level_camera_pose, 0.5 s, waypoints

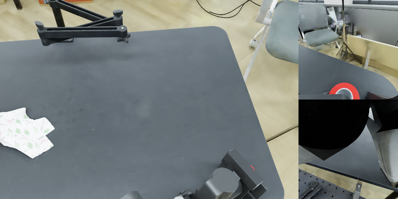R 267 795 299, 80 26 54, 56 0 -83, 71. Camera 804, 0 82 57, 100 0 0
R567699325580526554556500417071

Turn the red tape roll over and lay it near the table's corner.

R552678316572548550557500418072
